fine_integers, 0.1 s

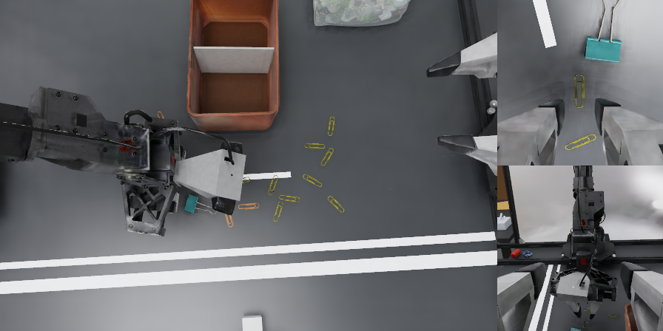R -2 -179 329, 0 100 7, 100 0 -1, 57. L -10 114 33, -2 -1 -100, -98 19 1, 22. Camera -130 6 714, 21 -2 -98, -6 -100 1
-176,-17890,32870,-11648,-11498,-12332,5740,-971,11385,3292,19910,-24065,-41,2223

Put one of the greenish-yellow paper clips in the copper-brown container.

-158,-17890,32871,-11639,-11480,-12346,5740,-999,11489,2666,19933,-24049,-30,2300
